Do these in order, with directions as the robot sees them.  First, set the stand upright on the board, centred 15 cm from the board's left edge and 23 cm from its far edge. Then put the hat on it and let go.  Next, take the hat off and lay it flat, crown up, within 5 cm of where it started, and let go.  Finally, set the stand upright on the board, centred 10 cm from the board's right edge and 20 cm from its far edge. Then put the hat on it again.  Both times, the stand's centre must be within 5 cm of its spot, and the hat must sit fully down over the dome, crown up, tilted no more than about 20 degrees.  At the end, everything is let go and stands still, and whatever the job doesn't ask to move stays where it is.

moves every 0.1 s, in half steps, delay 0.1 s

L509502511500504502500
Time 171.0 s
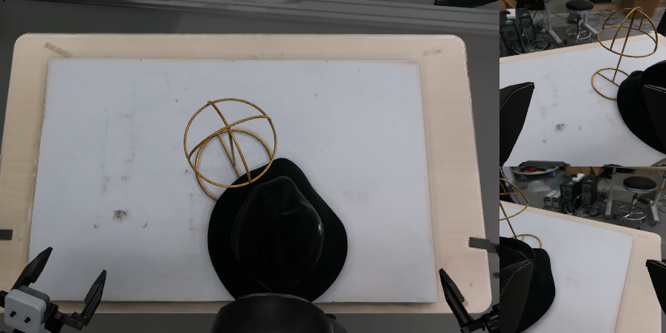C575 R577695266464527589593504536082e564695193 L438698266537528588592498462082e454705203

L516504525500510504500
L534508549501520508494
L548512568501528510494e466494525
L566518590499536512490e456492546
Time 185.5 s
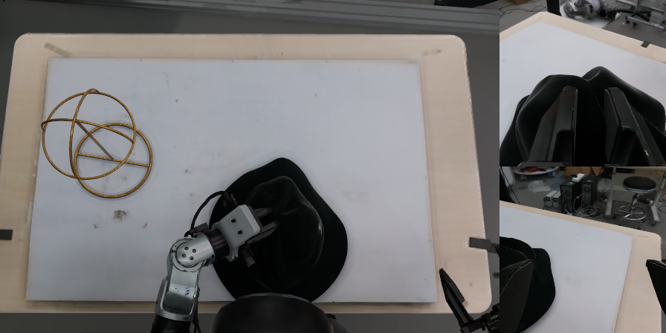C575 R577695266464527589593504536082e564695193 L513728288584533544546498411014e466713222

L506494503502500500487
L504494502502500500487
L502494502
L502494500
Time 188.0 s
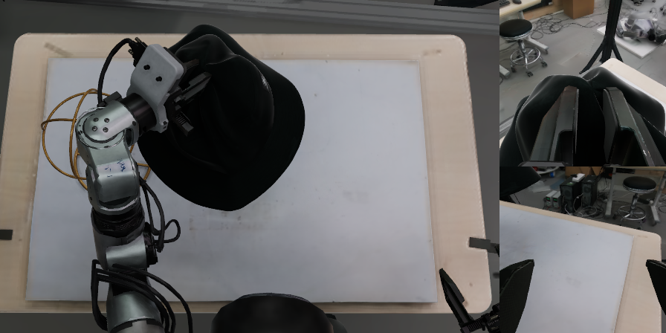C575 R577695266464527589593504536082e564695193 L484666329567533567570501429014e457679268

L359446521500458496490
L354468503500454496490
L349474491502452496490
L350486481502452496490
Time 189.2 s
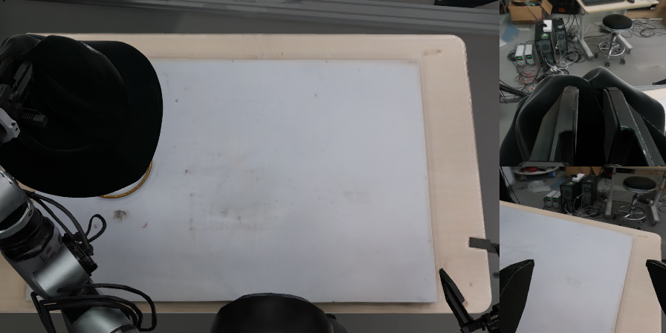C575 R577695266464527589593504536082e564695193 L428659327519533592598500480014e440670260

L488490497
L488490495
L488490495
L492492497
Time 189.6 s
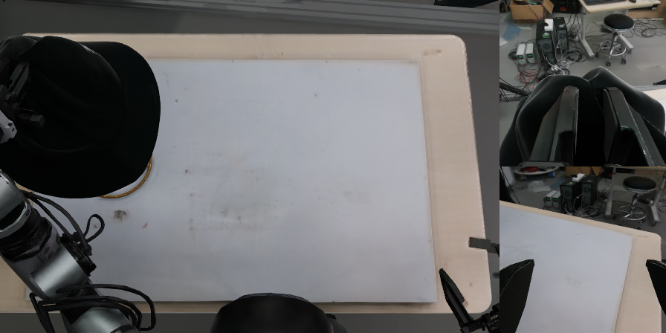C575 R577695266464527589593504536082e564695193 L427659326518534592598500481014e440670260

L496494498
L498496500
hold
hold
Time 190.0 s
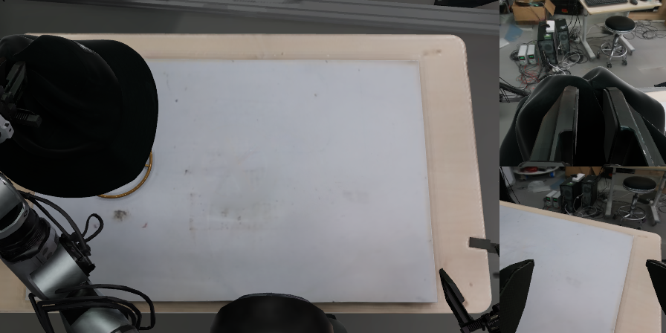C575 R577695266464527589593504536082e564695193 L426658326517533593598500482014e440669260

hold
hold
L500516498
L500532498
L500564496
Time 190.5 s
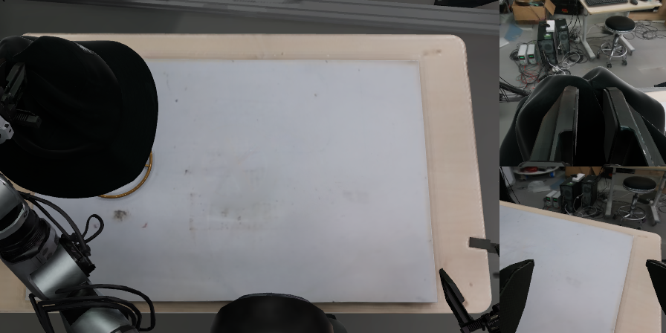C575 R577695266464527589593504536082e564695193 L426660326517533593598499482013e440671259

L502582496
L502596496
L502594496508500499490
L500584498508500501490
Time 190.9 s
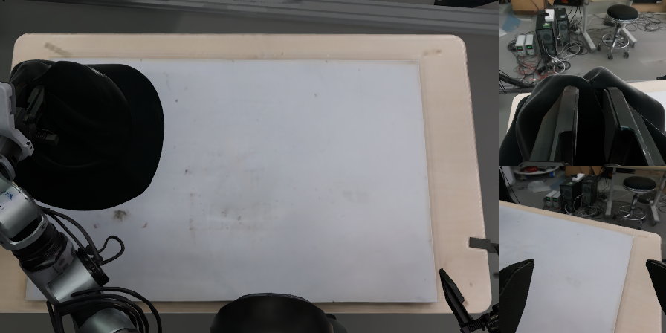C575 R577695266464527589593504536082e564695193 L426678325517536592598498483013e441684256

L498570498508500501490
L498550500506500501490
L502542500
L502536500
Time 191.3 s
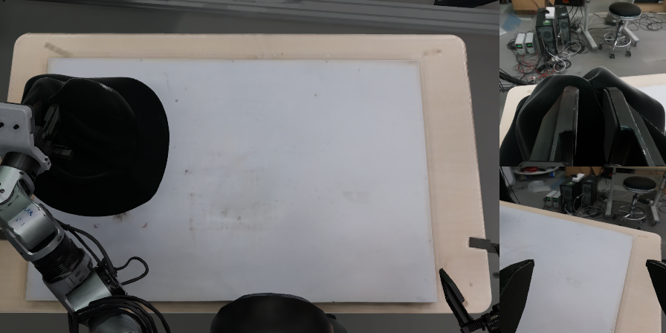C575 R577695266464527589593504536082e564695193 L426692325516533593599499483013e445694252

L504536500
L502522500
L502510500
L500504498
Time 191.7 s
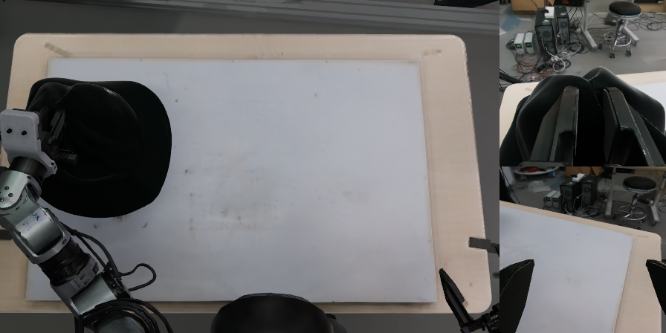C575 R577695266464527589593504536082e564695193 L426697325517533593599499483013e446697251

L502504498
L502504498
L502504498
L500504498
hold
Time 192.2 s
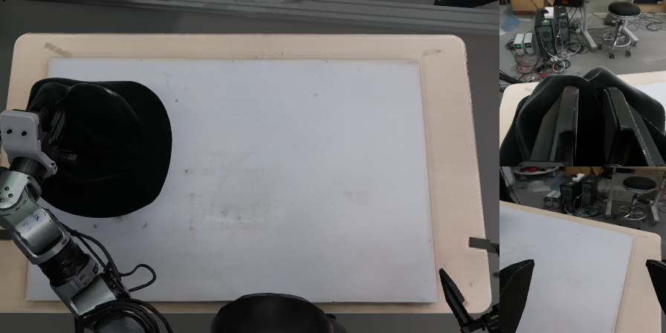C575 R577695266464527589593504536082e564695193 L426697325517532593598499483013e446697251

hold
hold
L500500500500500502519
L500500500500500502519
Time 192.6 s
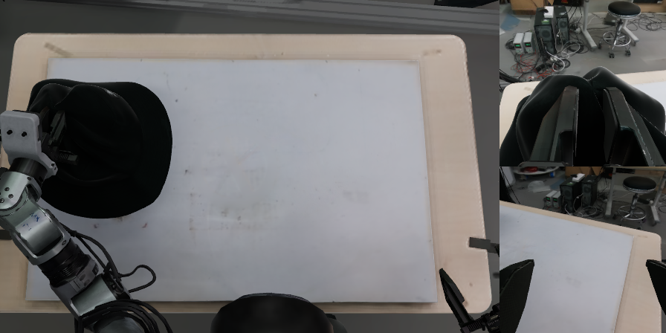C575 R577695266464527589593504536082e564695193 L426697325517533593599499483015e446697250

L502500500500502500514
hold
hold
hold
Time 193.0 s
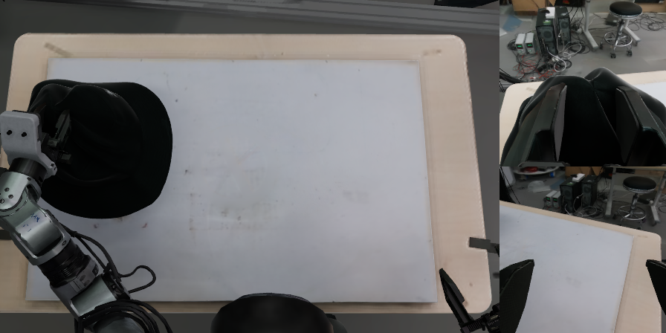C575 R577695266464527589593504536082e564695193 L426697325516533593599500483031e446697250

hold
L499494488500500500508
L496488472500500500508
L489472441500500500523
L485460419502500500520
L484454409504500500528
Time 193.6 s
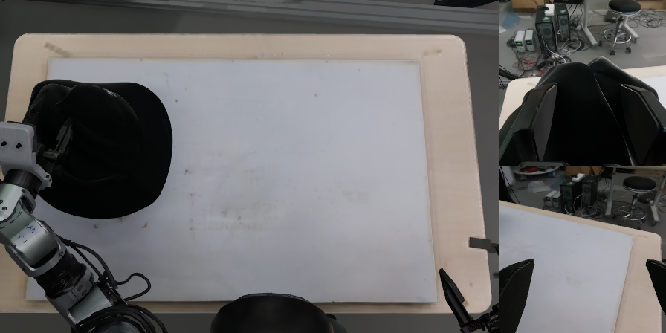C575 R577695266464527589593504536082e564695193 L424695318517534593598500482051e444698246

L486452409504500498519
L488460429504498498516
L491470449504498498508
L496486474
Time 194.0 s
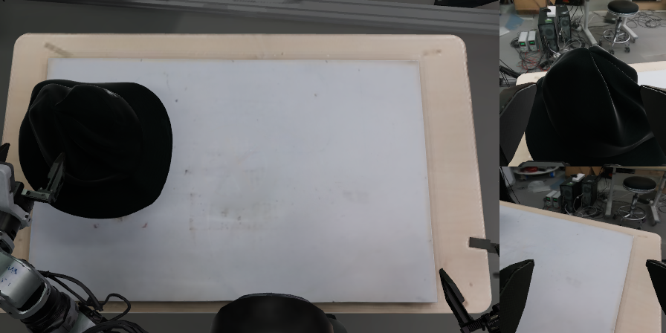C575 R577695266464527589593504536082e564695193 L422689304517533593598500482079e440698239

L495492486
L495498494
L496500496
L496502496
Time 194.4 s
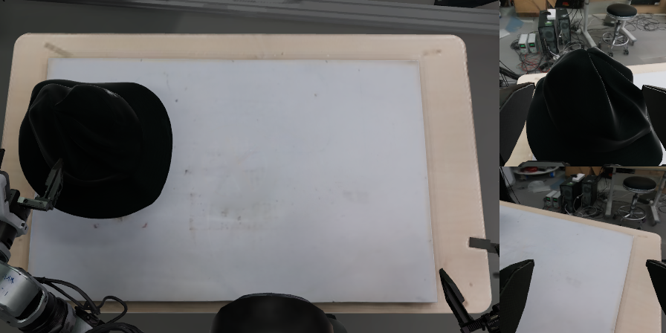C575 R577695266464527589593504536082e564695193 L422687302517532593598500483081e439698237

L496502496
L498502496
hold
hold
hold
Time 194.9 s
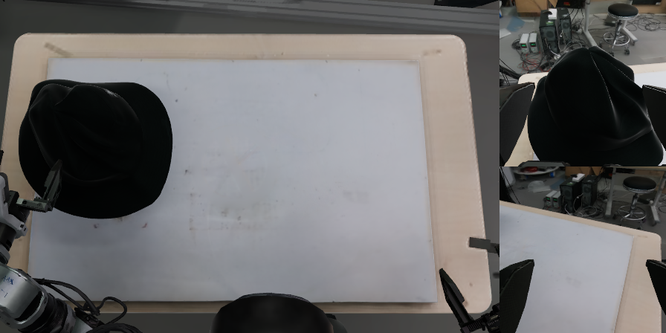C575 R577695266464527589593504536082e564695193 L421687301516532593599500483081e439698237

hold
L503506516500500500495
L507512532500500500495
L512524563498500500482
L516536585498500500484
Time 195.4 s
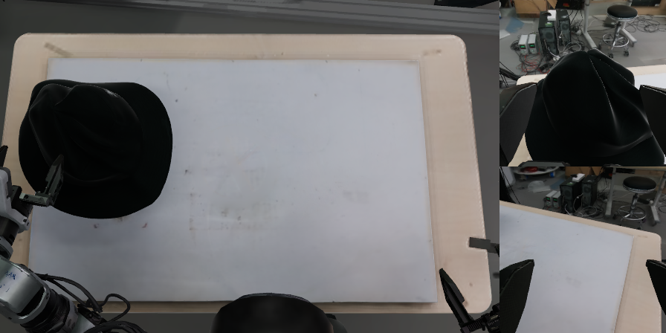C575 R577695266464527589593504536082e564695193 L422688305517531594599499483073e440698239

L517542597496500500478
L517546599496500502485
L513536577496500504487
L511530555496500504493
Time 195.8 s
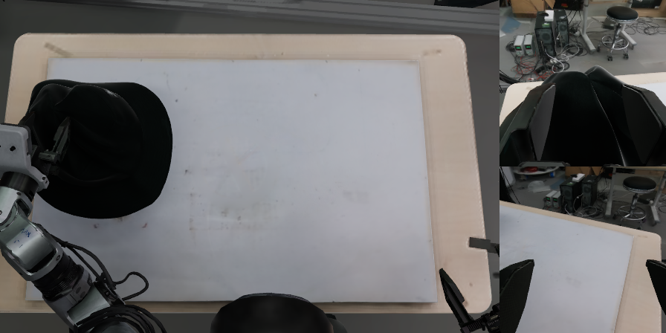C575 R577695266464527589593504536082e564695193 L425694321517531593598498483047e444697248

L507514530498500504460
L505504516500500504460
L505500508500502502472
L505498506500500502485
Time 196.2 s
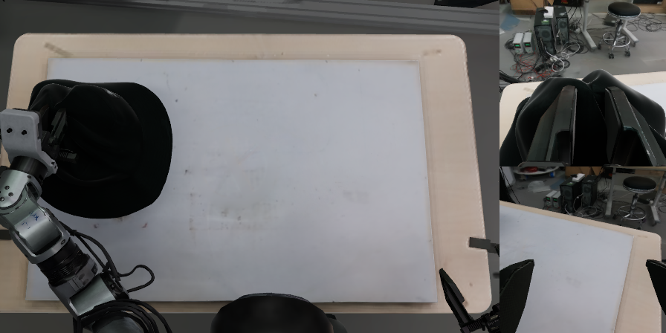C575 R577695266464527589593504536082e564695193 L426697325517532593598498483015e446696250

L505498506500500502486
L502496504500500502486
L502496504
L502480502
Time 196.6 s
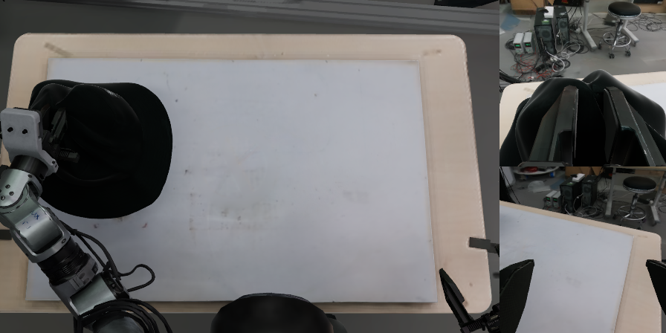C575 R577695266464527589593504536082e564695193 L426697326517533593598499483014e446696251

L502464502
L500434500
L498414498
L500390498
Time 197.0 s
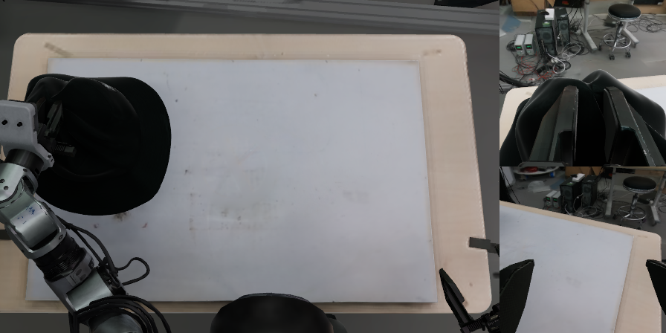C575 R577695266464527589593504536082e564695193 L426689326516532593599499483014e444692253

L502376498
L502382496
L500406496494500497490
L502442498492502497490
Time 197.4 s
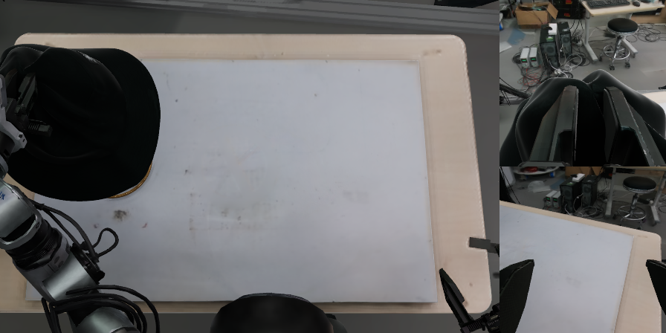C575 R577695266464527589593504536082e564695193 L426665326516530594599501483014e440678258

L500464500494500499490
L500488500
hold
hold
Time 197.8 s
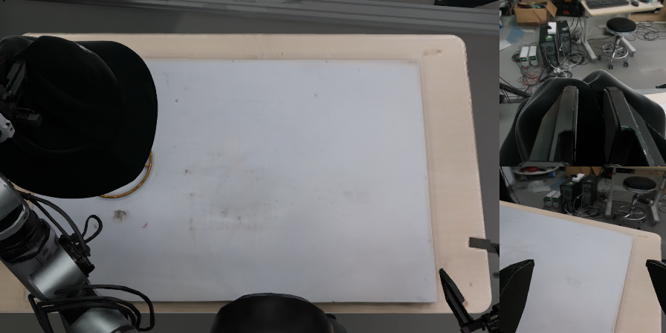C575 R577695266464527589593504536082e564695193 L426658326516532593598500483014e439669259

hold
hold
hold
hold
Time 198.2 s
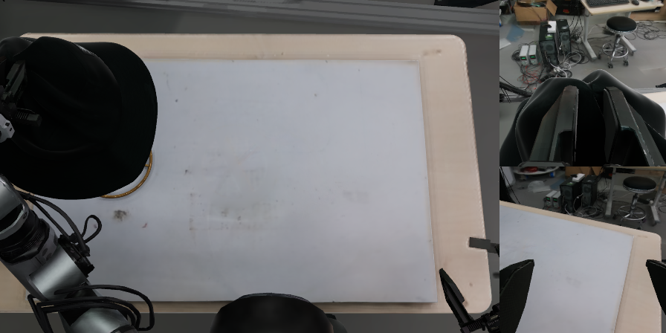C575 R577695266464527589593504536082e564695193 L426658326516533593598500483014e439669259

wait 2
L516500501500506500490
L530498503500510500490
L563496508500520500490
L589498512500528500490
L620496515500540500490
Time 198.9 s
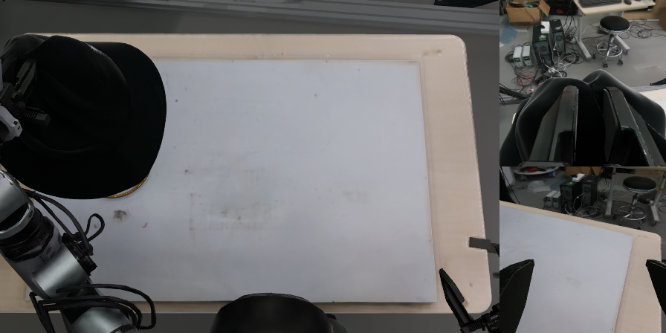C575 R577695266464527589593504536082e564695193 L432658327522533592597500477014e441669261

L638494516500546500490
L652498513500550500490
L656506510500550500490
L652520499500552500490
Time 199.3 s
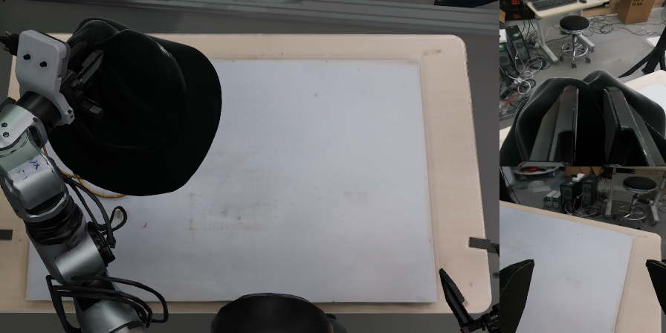C575 R577695266464527589593504536082e564695193 L455658330546533583588499452014e446670265

L648530491502552500490
L636550476502546500490
L630566466502540500490
L614578454504536500490
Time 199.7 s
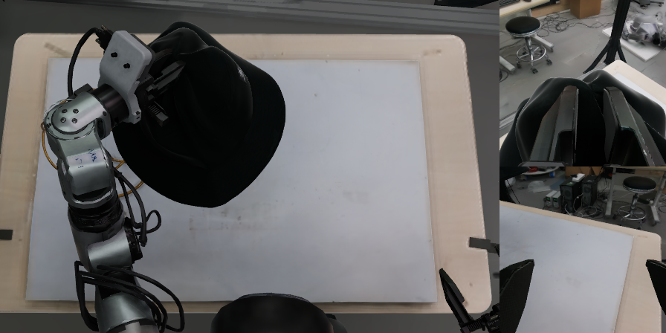C575 R577695266464527589593504536082e564695193 L481665329568533566570498429014e454677268

L604582447504534500490
L591586438506534499490
L584588430506534499490
L573592423506530499490
